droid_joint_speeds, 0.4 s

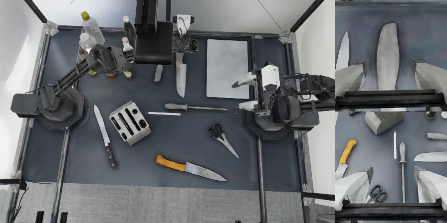R joints 0 -64 50 -2 48 2, 0 -244 298, -1 81 -58, 100 1 0, 62. L joints 24 56 -49 26 74 -73, 318 -64 50, 42 0 -91, 1 -100 0, 61. Camera -267 -27 1037, 26 1 -96, 5 -100 0

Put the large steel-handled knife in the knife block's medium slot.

[0.00, 0.00, 0.00, 0.00, 0.00, 0.00, 0.00, 0.01, 0.03, 0.02, 0.01, -0.05, -0.02, 0.00]
